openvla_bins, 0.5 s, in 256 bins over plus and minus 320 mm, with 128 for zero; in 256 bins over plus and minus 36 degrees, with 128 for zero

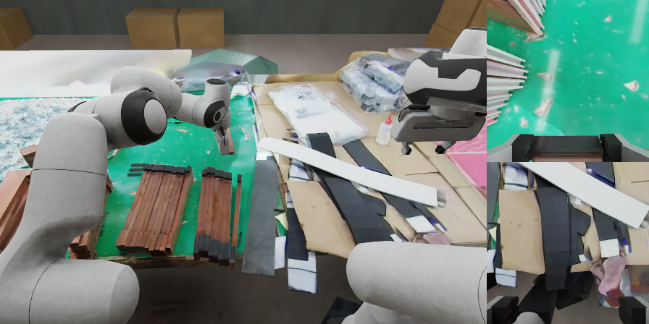R 458 -31 715, -3 78 63, 100 -2 7, 78. L -91 -61 1142, 0 75 66, -25 -64 73, 52. Camera 800, 1 -76 -65

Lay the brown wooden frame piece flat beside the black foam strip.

128 128 128 128 128 128 254 128 145 142 128 127 127 135
